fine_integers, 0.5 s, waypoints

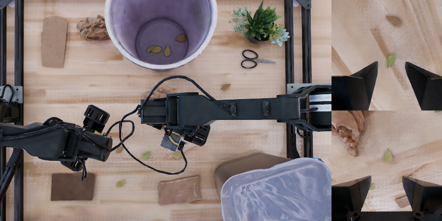R -56 -52 67, -32 12 -94, -38 -92 1, 53. L -76 182 60, -6 -12 -99, -88 47 0, 43. Camera -12 -25 856, 2 -1 -100, -1 -100 1
-5619,-5241,6740,-29782,5945,5269,5306,-7583,18196,6033,15585,-25899,1039,4312

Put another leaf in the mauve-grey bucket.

-5604,-5242,6233,-29794,5953,5267,4384,-7407,18586,4548,15374,-26031,960,4356
